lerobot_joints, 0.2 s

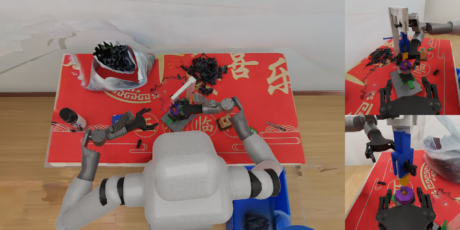R joints 12 30 -27 -93 21 5 62, 363 16 175, 4 98 -21, 100 -4 1, 62. L joints 29 46 -10 -124 -35 11 -51, 320 122 224, 39 -89 -24, -91 -41 1, 72. Camera 0 44 1200, 32 -1 -95, -5 -100 0
{"right_j1.pos": 12.0, "right_j2.pos": 30.3, "right_j3.pos": -27.4, "right_j4.pos": -92.5, "right_j5.pos": 21.1, "right_j6.pos": 4.9, "right_j7.pos": 61.7, "right_grip.pos": 86, "left_j1.pos": 28.9, "left_j2.pos": 46.5, "left_j3.pos": -9.9, "left_j4.pos": -124.0, "left_j5.pos": -34.8, "left_j6.pos": 11.5, "left_j7.pos": -50.5, "left_grip.pos": 100}

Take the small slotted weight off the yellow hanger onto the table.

{"right_j1.pos": 11.7, "right_j2.pos": 30.3, "right_j3.pos": -27.4, "right_j4.pos": -92.9, "right_j5.pos": 21.0, "right_j6.pos": 5.2, "right_j7.pos": 61.1, "right_grip.pos": 30, "left_j1.pos": 28.9, "left_j2.pos": 46.5, "left_j3.pos": -9.9, "left_j4.pos": -124.0, "left_j5.pos": -34.8, "left_j6.pos": 11.5, "left_j7.pos": -50.5, "left_grip.pos": 100}
